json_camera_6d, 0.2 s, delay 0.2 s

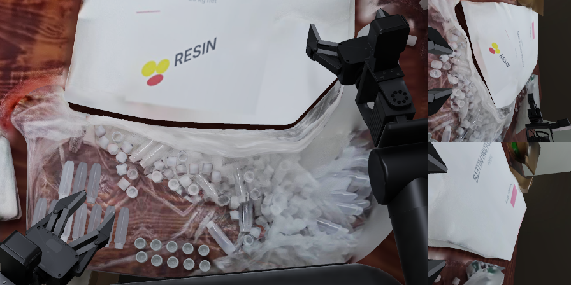R 212 -210 857, -21 -83 52, 97 -22 4, 107. L -183 104 788, 52 -62 58, 82 56 -13, 49. Camera 915, 0 -26 -97
{"right": {"position": [0.212, -0.210, 0.857], "rotation": [-0.084, -0.518, -0.851, 0.975, -0.220, 0.037], "gripper": 0.107}, "left": {"position": [-0.183, 0.104, 0.788], "rotation": [0.245, -0.547, -0.800, 0.816, 0.562, -0.135], "gripper": 0.049}}

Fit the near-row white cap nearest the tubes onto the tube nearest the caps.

{"right": {"position": [0.212, -0.210, 0.857], "rotation": [-0.084, -0.518, -0.851, 0.975, -0.220, 0.037], "gripper": 0.107}, "left": {"position": [-0.160, 0.211, 0.809], "rotation": [0.328, -0.553, -0.766, 0.714, 0.676, -0.183], "gripper": 0.029}}
